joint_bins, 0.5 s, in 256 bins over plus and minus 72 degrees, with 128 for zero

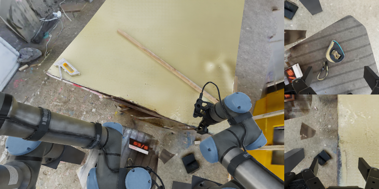R joints -50 -76 -142 -48 94 -47, 320 -280 216, 1 10 -99, 100 -7 0, 73. L joints -165 -100 -128 -37 87 35, -26 -78 175, -4 -10 -99, -93 35 0, 88. Camera -4 -11 1025, 43 5 -90, 28 -96 8

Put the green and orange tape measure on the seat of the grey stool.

done
